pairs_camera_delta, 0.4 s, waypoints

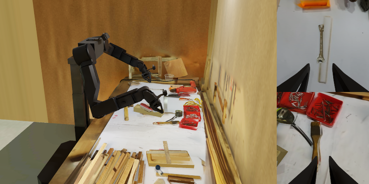R 149 122 1709, 61 73 31, 8 33 -94, 21. L 104 -102 2388, 50 83 24, -11 33 -94, 41. Camera 807, 0 -94 -34

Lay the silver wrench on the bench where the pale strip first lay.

done
